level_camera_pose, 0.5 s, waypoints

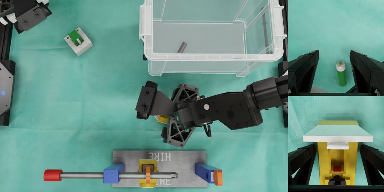R 75 669 67, -17 99 4, 28 1 96, 56. L -315 637 357, 0 100 0, -82 0 -57, 40. Camera 687, -1 98 19, 100 1 0
R519667267483599504528501596056 L421659339500600500418500443040

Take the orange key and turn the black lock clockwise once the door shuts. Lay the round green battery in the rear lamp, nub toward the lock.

R522646263478597502513501599047 L414657347486597518423500436038
